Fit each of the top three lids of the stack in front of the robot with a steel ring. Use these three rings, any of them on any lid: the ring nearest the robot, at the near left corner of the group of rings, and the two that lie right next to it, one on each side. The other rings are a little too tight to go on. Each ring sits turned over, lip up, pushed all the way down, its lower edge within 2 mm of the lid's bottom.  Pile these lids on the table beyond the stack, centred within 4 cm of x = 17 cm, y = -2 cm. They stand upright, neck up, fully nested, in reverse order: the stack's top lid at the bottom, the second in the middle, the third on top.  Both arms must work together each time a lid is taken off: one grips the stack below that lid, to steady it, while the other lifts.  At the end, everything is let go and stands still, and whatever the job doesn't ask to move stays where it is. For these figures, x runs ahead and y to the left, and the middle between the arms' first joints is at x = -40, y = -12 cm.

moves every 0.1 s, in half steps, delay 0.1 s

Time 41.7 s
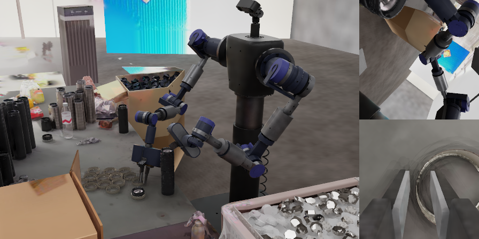C520 R455740680483593466410499543016e501677786 L496668651476534591434426511087e579686617

R500500500500500500494 L500498500523466413500e505502491
R500500500500500500495 L500502500523466413500
R500500500500500500495 L500502500523466413500
R500500500500500500495 L500500500512482453500
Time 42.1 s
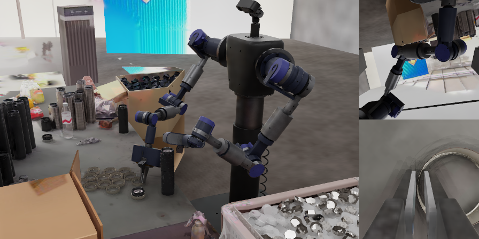C520 R455740680483593466410499543007e501677786 L496668651476534591403488479087e578686617

R500500500500500500495 L500498500502498494500e503500492
R500500500500500500495 Le506502489
R500500500500500500495
R500500500500500500507
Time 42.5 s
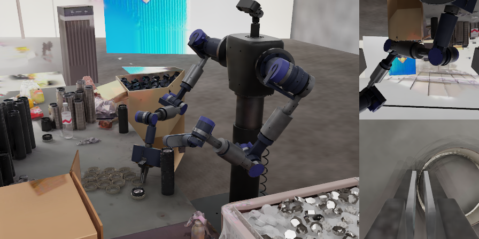C520 R455740680483593466410499543006e501677786 L496668651476534591403500475087e578686618

hold
R498472499494508494500e501502504
R491414501480528484500e502504513
R481374510474540478500e502508518
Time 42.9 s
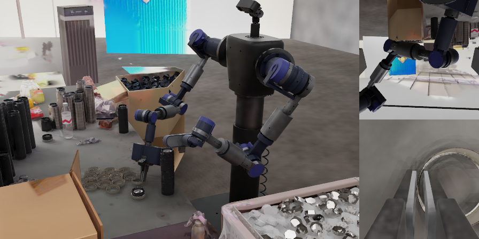C520 R455734679485592463412505548006e502677787 L496668651476534591403500475087e578686618

R482400519481532482500e502504513
R492458510492514493500e501504509
R501496503
hold
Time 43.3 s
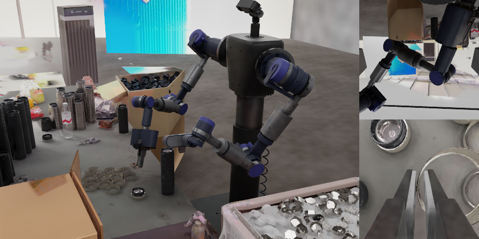C520 R452717681486588455423519561006e502678789 L496668651476534591403500475087e578686618

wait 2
R501494498498502499500e501500503
R506478494496506499500e502500501
R515460488493512495500e501500496
R523442483489518494500e504500495
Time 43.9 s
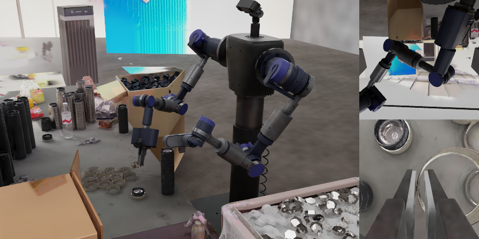C520 R453715681486588454426522564006e502678789 L496668651476534591403500475087e578686618

R528428482486522493500e505498493
R537416481484524490500e503498491
R542410483483526488500e504496489
R546404485481526487500e504496489
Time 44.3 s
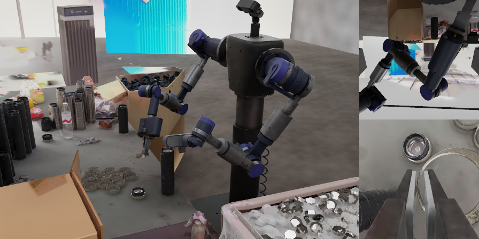C520 R460699677483583447441534573006e503678787 L496668651476534591403500475087e578686618

R550404490479526486500e506498489
R553408496480526484500e506498489
R551416501480524484500e504496489
R545424504481520487500e505498491
